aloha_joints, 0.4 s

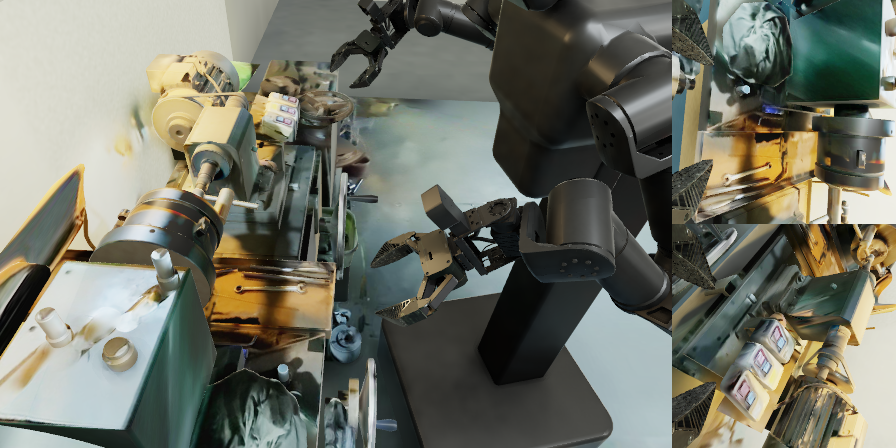R joints 48 -25 -61 -132 -24 36 56, 285 -486 219, 74 27 -61, 40 -91 8, 95. L joints 23 18 19 -160 53 78 22, 371 222 196, 79 -14 -60, -16 -99 2, 95. Camera 516 666 790, -15 -71 -68, -98 19 2
[0.396, 0.314, 0.337, -2.794, 0.917, 1.370, 0.387, 1.00, 0.841, -0.429, -1.065, -2.298, -0.424, 0.634, 0.977, 1.00]

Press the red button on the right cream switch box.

[0.396, 0.314, 0.337, -2.794, 0.917, 1.370, 0.387, 1.00, 1.139, -0.776, -1.128, -2.124, -0.803, 0.548, 0.647, 1.00]
